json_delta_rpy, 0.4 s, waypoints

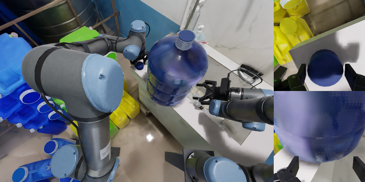R 399 -293 472, 28 83 -49, 95 -32 0, 88. L 613 50 429, 1 0 -100, 38 -92 0, 65. Camera 71 -1 1156, 41 7 -91, 7 -100 -4

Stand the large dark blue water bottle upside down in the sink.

{"right": {"position": {"x": 0.0, "y": 1.4, "z": -4.5}, "rotation": {"roll": 0.0, "pitch": 0.1, "yaw": 0.1}}, "left": {"position": {"x": -0.1, "y": 0.2, "z": 1.5}, "rotation": {"roll": 0.0, "pitch": 0.0, "yaw": -0.4}, "grip": 0.92}}
